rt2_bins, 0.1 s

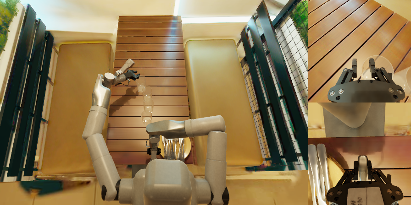R 186 47 60, -34 -1 -94, -5 100 0, 16. L 718 189 191, 59 -59 -55, -70 -71 0, 24. Camera 68 54 1231, 39 0 -92, 4 -100 1

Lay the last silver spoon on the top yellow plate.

0 128 117 131 128 126 127 255 128 128 128 128 128 128 167
